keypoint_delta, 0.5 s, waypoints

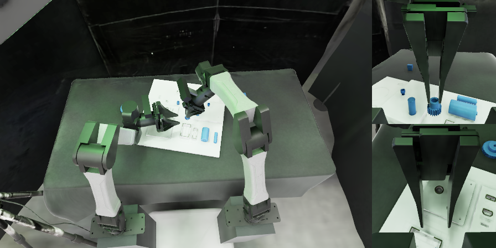R -6 778 510, -69 71 -16, -23 -1 97, 12. L -57 798 498, 97 4 23, 23 0 -97, 36. Camera 889, -2 86 51, 100 2 0

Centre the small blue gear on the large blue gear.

R500503500500502505503502493 L538499508502500496499500505
